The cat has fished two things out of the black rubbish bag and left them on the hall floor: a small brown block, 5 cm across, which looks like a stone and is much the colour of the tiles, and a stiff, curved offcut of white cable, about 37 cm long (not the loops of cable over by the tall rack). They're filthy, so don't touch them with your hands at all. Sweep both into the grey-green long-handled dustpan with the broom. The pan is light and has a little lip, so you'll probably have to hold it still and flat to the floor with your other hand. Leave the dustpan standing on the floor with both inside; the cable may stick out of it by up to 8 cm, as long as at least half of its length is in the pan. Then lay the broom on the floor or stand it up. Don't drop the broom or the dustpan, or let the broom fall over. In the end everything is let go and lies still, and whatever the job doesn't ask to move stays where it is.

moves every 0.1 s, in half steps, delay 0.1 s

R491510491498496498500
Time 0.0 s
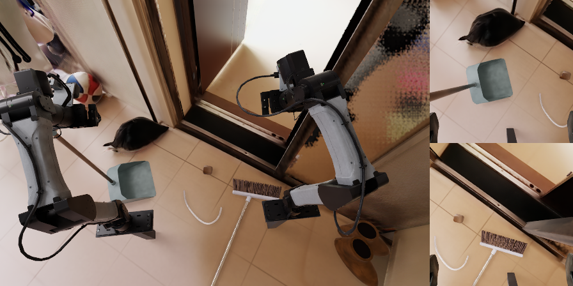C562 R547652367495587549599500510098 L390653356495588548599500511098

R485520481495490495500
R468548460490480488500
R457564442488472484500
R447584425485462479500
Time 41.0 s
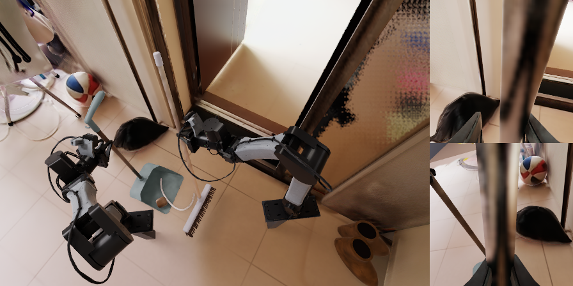C562 R460689363413530540547525584014 L393691358525528593597499474032

R499490504
R499494504
R499496504
R500496502
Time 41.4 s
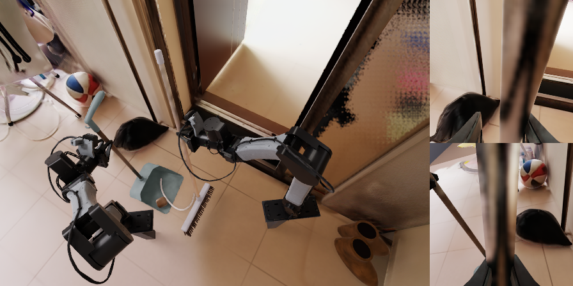C562 R460688363413529540547526584014 L393691358525528593597499474032

hold
hold
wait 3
R508500503502504500490
R515502505502506500490
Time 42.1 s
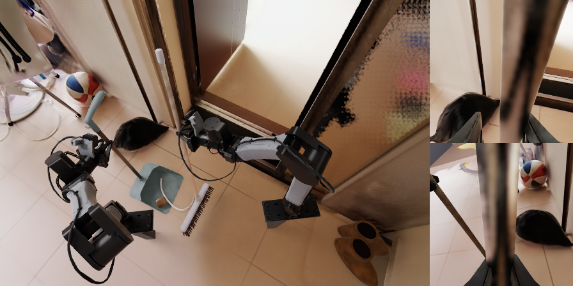C562 R460688363413528540547526584014 L393691358525528593597499474032

R538506506504512503490
R557510509504516503490
R577516512505524505490
R587518514505528505490
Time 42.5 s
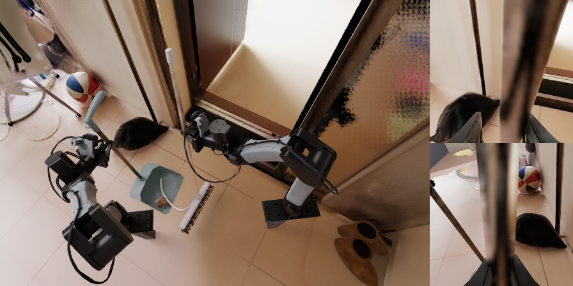C562 R466687364414524546551526582014 L393691358525528593597499474032

R587522512505530505490
R584522509504530503490
R572522507504526503490
R564520506504524503490
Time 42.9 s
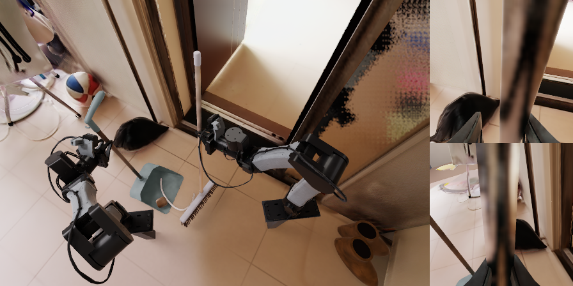C562 R480689365421519558561525575014 L393691358525528593597499474032

R541524507502516500490
R525532506500510498490
R512536504498506498490
R506542503497504495490
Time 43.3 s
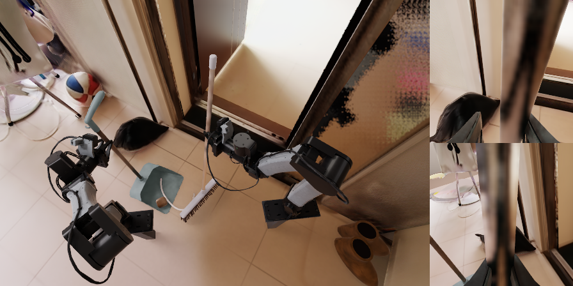C562 R486690365425514564565525571014 L393691358525528593597499474032

R504554503493504493490
R504556501493502491490
R502550500495502491490
R502544500495502493490
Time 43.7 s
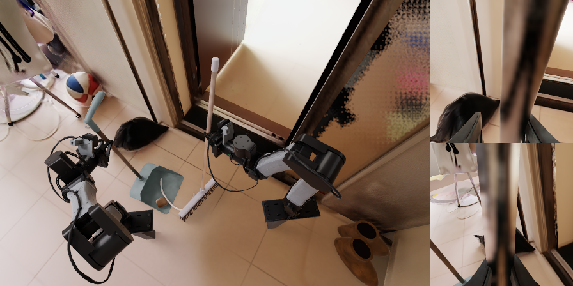C562 R486693366425514565566525571014 L393691358525528593597499474032

R502540500495502493490
R502538500495502493490
R502534498495502493490
R502532498495502493490
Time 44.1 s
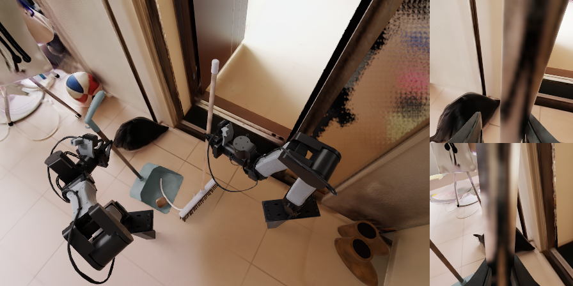C562 R486695366425514565566525571014 L393691358525528593597499474032

R502530498495500493490
R502528498495500493490
R502528498497500493490
R502524498497500493490
